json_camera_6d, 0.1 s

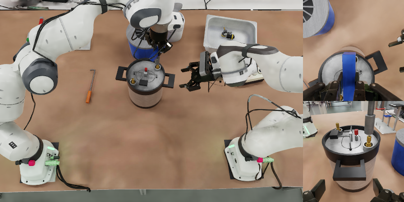R 144 -112 1193, -85 11 52, 14 -89 42, 87. L 28 -228 1109, -2 43 90, 82 52 -23, 23. Camera 1250, 2 -42 -91
{"right": {"position": [0.144, -0.112, 1.193], "rotation": [-0.511, -0.432, -0.743, 0.143, -0.895, 0.423], "gripper": 0.087}, "left": {"position": [0.028, -0.228, 1.109], "rotation": [0.567, -0.740, 0.361, 0.823, 0.519, -0.229], "gripper": 0.023}}

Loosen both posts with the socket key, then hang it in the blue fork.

{"right": {"position": [0.144, -0.112, 1.193], "rotation": [-0.510, -0.434, -0.742, 0.143, -0.894, 0.425], "gripper": 0.088}, "left": {"position": [0.030, -0.229, 1.110], "rotation": [0.619, -0.705, 0.346, 0.785, 0.566, -0.251], "gripper": 0.000}}
